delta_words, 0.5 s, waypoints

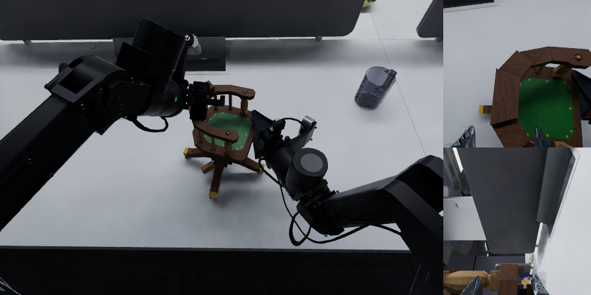R 58 553 424, -44 0 90, 0 100 0, 37. L -72 435 384, 25 75 61, 96 -11 -25, 42. Camera 707, -2 84 54, 100 3 0

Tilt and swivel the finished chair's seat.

R left 2 down 1 away 4 tipaway 0 open 1 L right 0 tipaway 0 open 1
